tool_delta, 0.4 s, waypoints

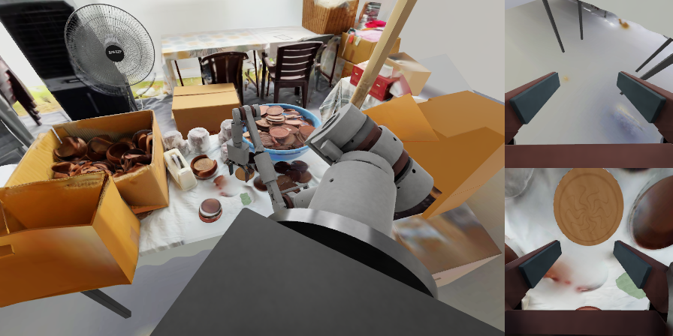R -55 711 670, -1 100 1, 86 1 -51, 75. L -713 809 -109, -65 66 37, 48 -2 88, 78. Base. Head -60 44. Camera 727, 0 70 72, 100 0 0

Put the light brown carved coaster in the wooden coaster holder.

R504500509500500500502 L500500500500500500500 B500500499 E501500
